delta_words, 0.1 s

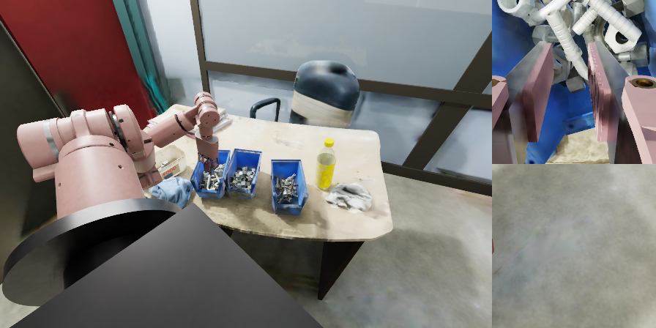R 732 714 38, 52 66 53, 72 -2 -69, 81. L -158 613 644, -9 99 12, 86 13 -49, 19. Base. Head 44 42. Camera 724, 0 67 74, 100 1 0

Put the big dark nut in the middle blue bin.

R right 0 L left 4 near 2 tipnear 3 cw 15 tipleft 2 close 1 B500500500 E499500
